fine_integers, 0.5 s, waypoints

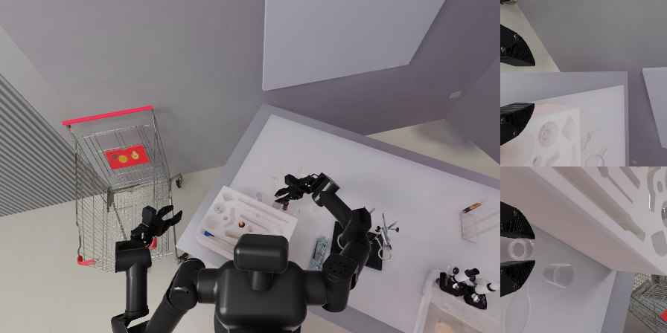R 518 -104 126, -1 68 -73, 100 -1 -2, 25. L 365 396 297, 75 -40 -52, -47 -88 0, 45. Camera -127 19 1478, 53 2 -85, 2 -100 -1
51813,-10434,12601,-17970,-17643,-6839,2548,36494,39613,29748,24727,-6141,13845,4540

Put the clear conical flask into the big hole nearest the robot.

51280,-2390,27630,-17849,-17749,-7046,1576,36499,39610,29741,24723,-6146,13846,4569
